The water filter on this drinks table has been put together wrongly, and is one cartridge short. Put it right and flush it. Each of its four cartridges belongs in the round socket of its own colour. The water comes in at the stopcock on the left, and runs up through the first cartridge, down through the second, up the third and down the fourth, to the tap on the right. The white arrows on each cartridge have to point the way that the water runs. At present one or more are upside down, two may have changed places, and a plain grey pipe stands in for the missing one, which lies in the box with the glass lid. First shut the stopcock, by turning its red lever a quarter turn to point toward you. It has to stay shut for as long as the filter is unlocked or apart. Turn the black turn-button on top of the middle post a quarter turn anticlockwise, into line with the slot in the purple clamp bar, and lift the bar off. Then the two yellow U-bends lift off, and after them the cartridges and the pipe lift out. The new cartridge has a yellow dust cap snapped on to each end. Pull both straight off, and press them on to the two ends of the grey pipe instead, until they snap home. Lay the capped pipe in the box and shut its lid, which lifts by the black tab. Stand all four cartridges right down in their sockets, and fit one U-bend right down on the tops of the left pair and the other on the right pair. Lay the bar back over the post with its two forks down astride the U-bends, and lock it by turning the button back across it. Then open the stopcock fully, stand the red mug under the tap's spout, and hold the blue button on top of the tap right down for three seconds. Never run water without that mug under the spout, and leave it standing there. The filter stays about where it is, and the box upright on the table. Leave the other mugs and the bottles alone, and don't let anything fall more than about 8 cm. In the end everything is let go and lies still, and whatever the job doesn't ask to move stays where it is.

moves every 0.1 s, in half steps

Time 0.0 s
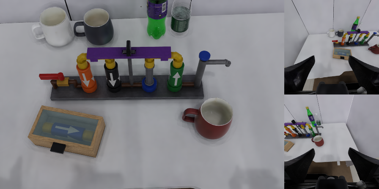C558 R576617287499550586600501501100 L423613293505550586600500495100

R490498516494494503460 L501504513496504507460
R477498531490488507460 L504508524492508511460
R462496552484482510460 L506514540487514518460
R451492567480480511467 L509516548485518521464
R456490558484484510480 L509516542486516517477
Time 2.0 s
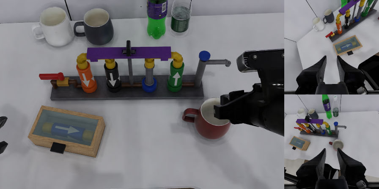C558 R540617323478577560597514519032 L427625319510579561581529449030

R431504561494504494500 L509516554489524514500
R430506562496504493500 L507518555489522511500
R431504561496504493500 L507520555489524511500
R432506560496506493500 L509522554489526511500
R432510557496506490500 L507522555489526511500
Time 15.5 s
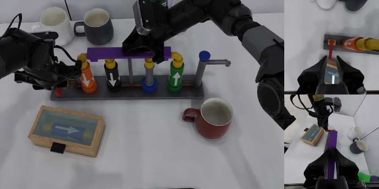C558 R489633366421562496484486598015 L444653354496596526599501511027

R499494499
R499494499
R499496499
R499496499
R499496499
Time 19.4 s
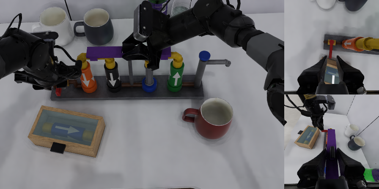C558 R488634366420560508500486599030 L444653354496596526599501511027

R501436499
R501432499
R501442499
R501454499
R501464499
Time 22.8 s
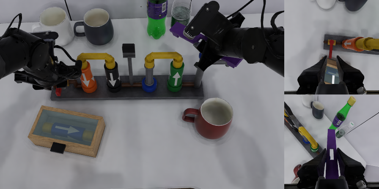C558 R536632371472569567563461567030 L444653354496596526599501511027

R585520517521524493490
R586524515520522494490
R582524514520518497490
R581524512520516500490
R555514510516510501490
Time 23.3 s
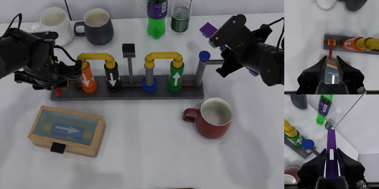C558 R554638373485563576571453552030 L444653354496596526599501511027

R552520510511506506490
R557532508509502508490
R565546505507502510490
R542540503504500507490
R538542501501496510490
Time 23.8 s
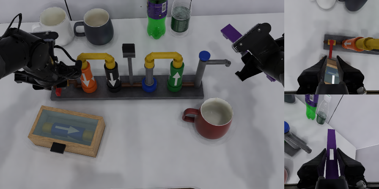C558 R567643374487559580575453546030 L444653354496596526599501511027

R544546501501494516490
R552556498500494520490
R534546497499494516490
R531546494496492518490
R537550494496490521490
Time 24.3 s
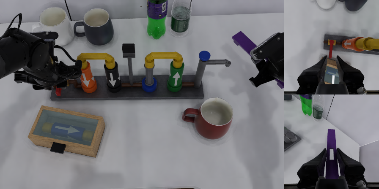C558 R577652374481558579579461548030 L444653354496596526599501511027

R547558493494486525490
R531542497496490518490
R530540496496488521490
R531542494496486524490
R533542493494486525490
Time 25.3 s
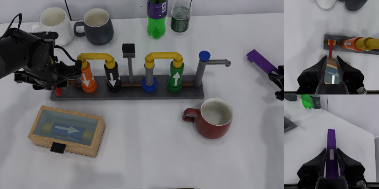C558 R592669372461558572580483557030 L444653354496596526599501511027

R492524497501496507490
R492516497501496504490
R494514500
R493514501
R493518501
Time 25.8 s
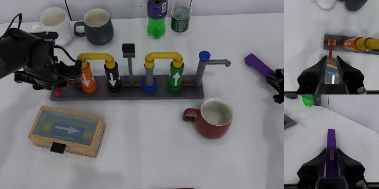C558 R592673372460558571580484558030 L444653354496596526599501511027

R493518501
R493514501504498504490
R493512499
R492512497
R493512496
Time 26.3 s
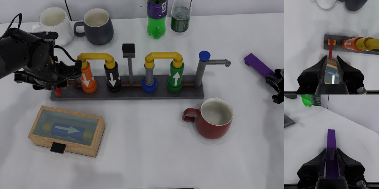C558 R592673373460557572580483557030 L444653354496596526599501511027

R493512496
R491512494
R491512494
R493512496
R493510496
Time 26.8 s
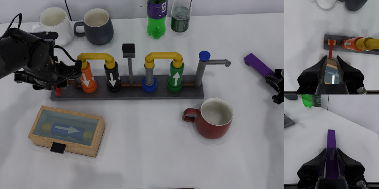C558 R592673373460555573580483557030 L444653354496596526599501511027

R496510496
R497510494
R497508494
R496510496496500501514 L501494504501508499508
R497510494496500501512 L504490507501518496508
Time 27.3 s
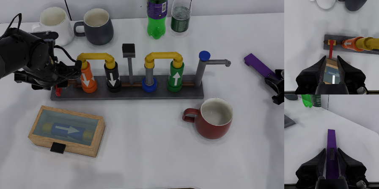C558 R592675373459555572580484558037 L444653354496597526600502509033

R497508494497500500507 L511482511501530493500
R500494500 L520476517504538490500
R510474484 L526468520507544487500
R523458466 L527464521510546487500
R517448466503500494500 L528464523510548487500
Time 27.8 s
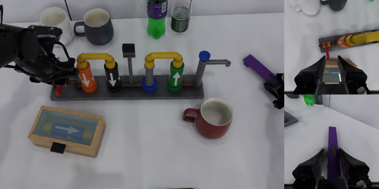C558 R593674369459557571580485558041 L447650356509596526598496481035

R510444476507502490500 L528466523511548489500
R482442504510508482495 L528466520511548489500
R462440524511512472495 L527468515511546489500
R466452528511510475500 L518476510507532490500
R462452530510512473500 L517478508506530491500
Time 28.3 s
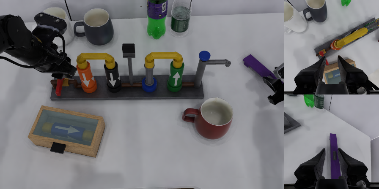C558 R587665369470559575579472554036 L451645359524593528587492452035

R458448531508512472500 L517478508506530491500
R459450530508512472500 L518480507506530491500
R453444530507510473500 L520484508507532493500
R449442528504510473500 L520486508507534493500
R453444527503508477500 L518488507506532491500
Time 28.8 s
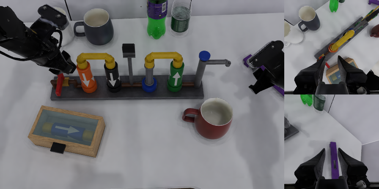C558 R577658374486563577574456550036 L453641361533590527575492434035

R451440530501504479500 L518488507506532491500
R446434531499502482500 L520486506506532491500
R449436528499500484500 L520488506506530491500
R442436524494494489500 L520488506506532491500
R438436523491490492500 L520488506508534491500
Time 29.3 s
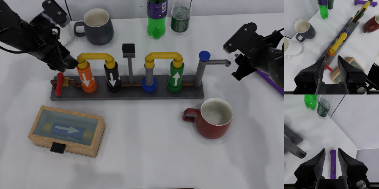C558 R565650379493568573567449554036 L456638363542587525559495419035

R438436520490488496500 L518488504508532491500
R432438517487480501500 L520488503510534490500
R425440513483474509500 L521488504510536490500
R435448509486476509500 L518490504508530491500
R434458502484472513500 L521488504510534490500
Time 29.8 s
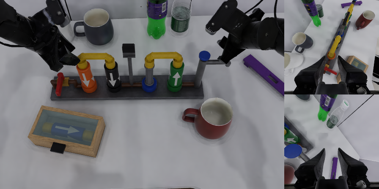C558 R551640382482575563559457568036 L458636364551583522539500408035

R432466497483466514500 L523486506513538490500
R426470492480460517500 L525486503516544487500
R426468486482458518500 L527486501518544487500
R429474478483458520500 L525490500516540487500
R432478472485456518500 L524492499514536489500
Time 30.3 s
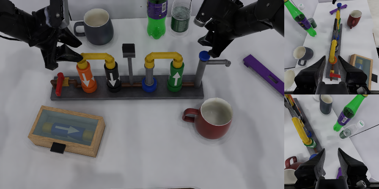C558 R536636379458580543541474587036 L461634365561578516512511401035

R433484465486456520500 L521494499510530490500
R435486461486456520500 L517494497508524491500
R456486473492470514500 L513496499504514493500
R460486475493472513500 L510496499500508494500
R463486477494474511500 L507496499497504494500
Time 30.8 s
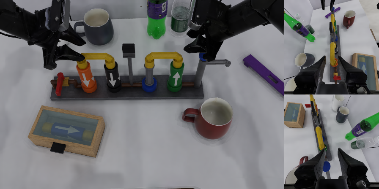C558 R526635372442578524521486597036 L463633365564576514501517401035

R462488476496472513500 L507498499496502496500
R465488476496474513500 L507498499496502496500
R469488480497478511500 L507498499496502496500
R473488485499484510500 L506498497
R476488487500486508500 L504498499
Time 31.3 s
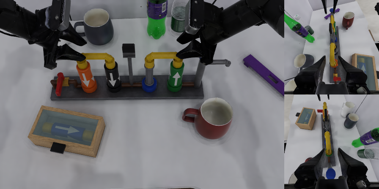C558 R521636368435575512508491599036 L464633365565575512500516401035

R480488492500488506500
R482488493500488506500
R482486490499488507500
R482488490500488508500
R486488494501492507500
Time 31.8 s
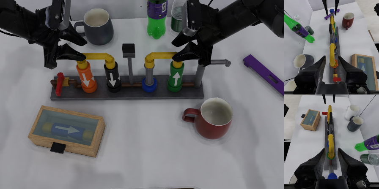C558 R518636366432573506501493600036 L464633365566575511500515401035

R489488497501496504500
R493486499
R494486500
R496486501
R496486501
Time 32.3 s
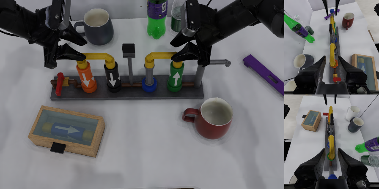C558 R517635366432573505500492600036 L464633365566575511500515401035

R497490500
R497492500
R497494500
R500496500
hold
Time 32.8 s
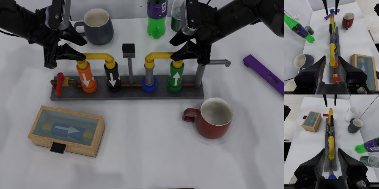C558 R517634366431572505500492600036 L464633365566575511500515401035

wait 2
R490510501 L513512499
R480520503501500501500 L525524500
R473528504 L531532503
R472536506 L533534501
R476538507 L530534504
R477538506 L527532504
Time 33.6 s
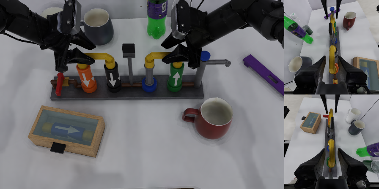C558 R512638366430571505499492600036 L469638365566574511501514401035

R487530504 L518522501
R494522503 L511514500
R500516503 L506508500
R501514501 L503506500
R501514501 L503506500
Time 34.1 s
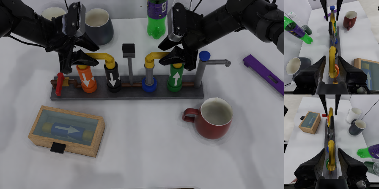C558 R510639366430571506499492600036 L470639366566574511501514401035

R501514501 L504506499
R501510501499500499470 L504506499501500499471
R501506501500500500470 L501504499501500499471
R500502500500500500485 L500500500501500499485
R500502500500500500491 L499502499500500500491
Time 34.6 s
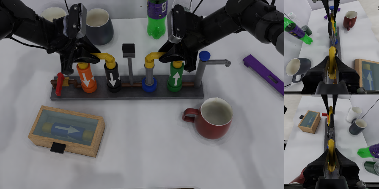C558 R510641366430571506500492600016 L471640366566574512501515401016

R500502500500500500491 L499502499500500500491
R500502500500500500491 L499502499500500500491
R500490500 L499490499
R501480499 L499480499
R501472499 L499470499
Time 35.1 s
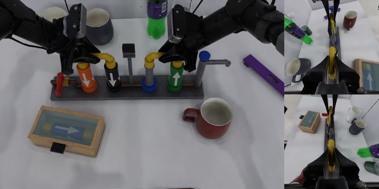C558 R510640366430571506500492600016 L471640366566574512501515401016

R500462500 L499460499
R501454499 L499450499
R503448497 L500444500
R501456496 L500454500
R503464497 L499466499
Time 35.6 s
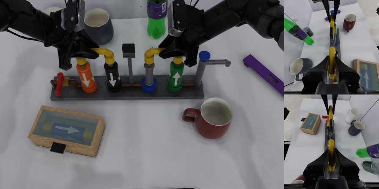C558 R510636366430571505500493600016 L471635366566574511501514401016

R501472499 L499474499
R501476499 L499478499
R501478499 L499476499
R503478497 L500476500
R501482499 L500480500
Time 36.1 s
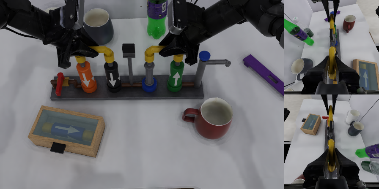C558 R510634366430571505500492600016 L471633365566574512501515401016

R501488499 L500488500
R500494500 L499496499
hold
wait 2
R520506520503506500490 L510504482497490503490
R540512539504512501490 L520508460496482507490
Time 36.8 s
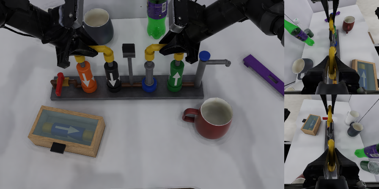C558 R511633367430571506500492600016 L471632363566575512502514401016

R557518554506516503490 L528518446494474509490
R572526563506520503490 L532526445496470510490
R568532559506520503490 L530528448497472508490
R571534551503522503490 L528534449500470508490
R575534544500522503490 L528538446501470507490
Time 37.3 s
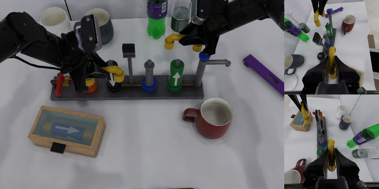C558 R525635376431570517512488599016 L478636350558579520519511402016

R579538536497524503490 L530544445501468507490
R559534525497518503490 L520532463503476506490
R559536520496518501490 L518534465504478504490
R568538520496520501490 L522538460507476501490
R579542520494524503490 L528546449507474501490
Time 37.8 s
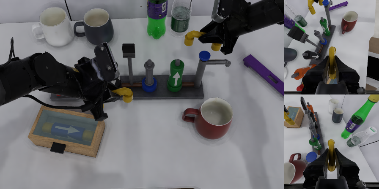C558 R538639381433570525525489596016 L484644339551581529534513407016

R562538517496518501490 L520536463506480500490
R565538514496520501490 L520536466507482499490
R571540514496522501490 L523542463507482496490
R579544511494524503490 L528550452508480494490
R562536511496520501490 L518538467507486496490
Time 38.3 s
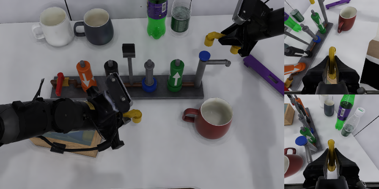C558 R553644383437571533539491592016 L489652329549579537544515411016

R565538511496520501490 L518538470506486494490
R572542510496522501490 L520544469506486494490
R581546510496526501490 L522554460506484491490
R565540505497520503490 L514544472503488494490
R566540507497522503490 L510534482504492496490
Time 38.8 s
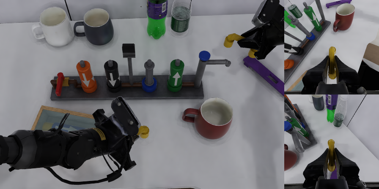C558 R566649385442571541551493586016 L493659321549576543553514416016

R572542507497524503490 L508532486506496497490
R581546507496526501490 L508536483506496497490
R564540504497520500490 L504530487
R566540504497522500490 L500528494
R574540503497524500490 L497528500
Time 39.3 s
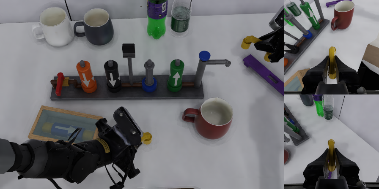C558 R579653386449571548563493577016 L495663319549574545555513418016

R583544504499528501490 L497532500
R564540501499520501490 L497526500
R566540501499522501490 L497528500
R569542501497522500490 L499532501
R568542500497524500490 L497534500
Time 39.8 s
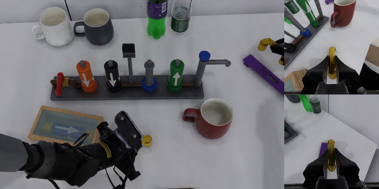C558 R593658387456571555574493567016 L495668319549574545555514418016

R565544500497522500490 L497524500
R557542500499518501490 L496514501
R538536498499514501490 L496510501
R524538499499508501490 L496510501
R513540499 L496510501
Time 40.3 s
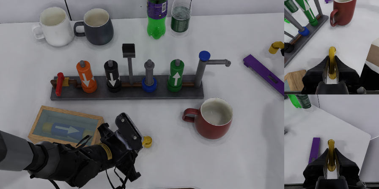C558 R601662387462571559579493560016 L495670319549574545555514418016

R508544497 L494510500
R507536496 L496508501
R507534496 L497506500
R506534494 L496506499
R506536494 L496506499
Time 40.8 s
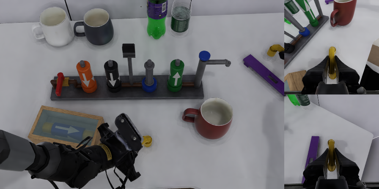C558 R601666387461571559579493561016 L495670319550573547555515418016

R506538494 L496506499
R506536494 L497506497
R506530494 L497504497
R506526494 L497504497
R506522494 L497504497
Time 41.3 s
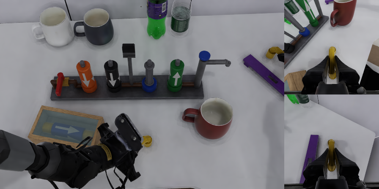C558 R601668387461571559579493560016 L495670319550573547555515418016

R506522494 L497504497
R506520494 L497504497
R506520494 L497504497
R506518494 L497504497
R504512496 L497504497
R501506499 L497504497
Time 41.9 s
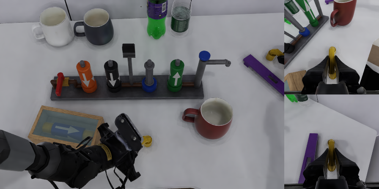C558 R602670387462571559580494560016 L495670319550573547555515418016

R500504497 L497504497
R500504497 L499504499
R500504497 L499504499
R500504497 L499504499
R500504497 L499502499
R501504499 L499502499
R501504499 L499504499
L499504499
L499502499
hold
L499504499
L499504499
R499502499499500499520 L499502499499500499520
R499502499499500499521 L499502499500500500520
R500500500500500500514 L500500500500500500514
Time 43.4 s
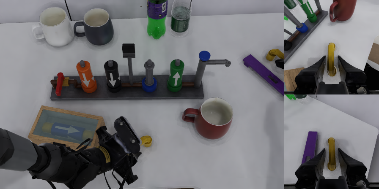C558 R602672386463572558580494559035 L493673318547576545554515417034

R497490503 L510484507503500494500
R497488506 L513480510504500493500
R497488506 L511482508504498493500
R496488504 L511482508506498494500
R496490504 L511484508504500496500
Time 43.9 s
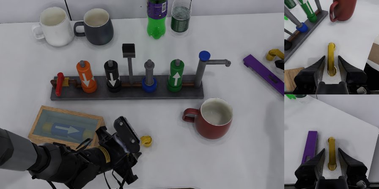C558 R602672386463572558580494559036 L493672318548576545555514418035

R497490503 L510486507
R507472490 L494472492
R517456477 L479458476
R523452469 L476458476500498500500
R524458462 L477470480499496501500
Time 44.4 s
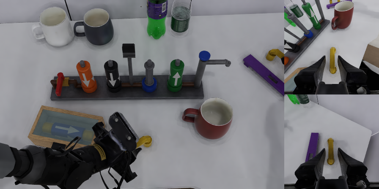C558 R605665384462571560580493559036 L493663318551571548556515419035

R513478470 L500480511500488497514
R504492482 L521486538503480494514
R500502489 L524492538501482496507
R499504493 L531492548503480494500
R499504493 L534494556504478493500
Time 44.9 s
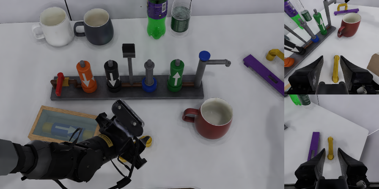C558 R606663382462571560580493559036 L498658325548567556567514427049

R499504493 L540492562506474491500
R499502493 L541490566504472490500
R500500497 L541490569504472490500
L541490566504472490500
L538490566504472490500
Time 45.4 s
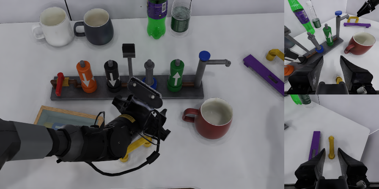C558 R606663381462571559580494560036 L507653340542560568581509442049

L537492568504470490500
L534494565504472490500
L520502542503482494500
L519502535501484496500
L518504532499486496500
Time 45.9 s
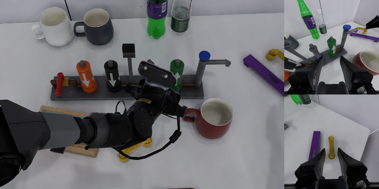C558 R606663381462571559580494560036 L514650351535554576590504456049

L520502534500486494500
L516506530500488497500
L510508524500490500500
L506510520500492500500
L506510517500492500500
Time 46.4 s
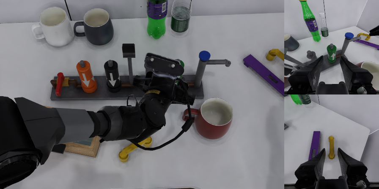C558 R606663381462571559580494560036 L518648356532552580593501463049

L506510517499492499500
L506510517499494499500
L504510516499494499500
L503512514
L500514508
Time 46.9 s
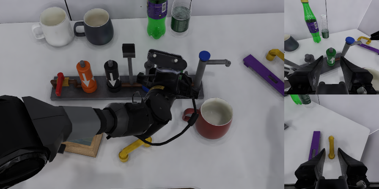C558 R606663381462571559580494560036 L519647359530550581594498466049

L497514506
L496514504
L497514503
L497516503
L497516503
